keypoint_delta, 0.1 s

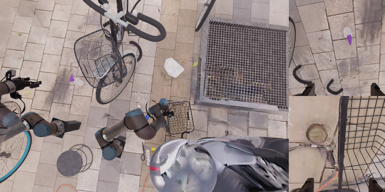R 249 1563 -38, 24 82 -52, 97 -20 13, 87. L -799 998 247, 14 89 43, -95 0 30, 87. Camera 1812, 0 99 13, 100 0 0

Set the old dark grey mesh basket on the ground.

R502503498499501501499500500
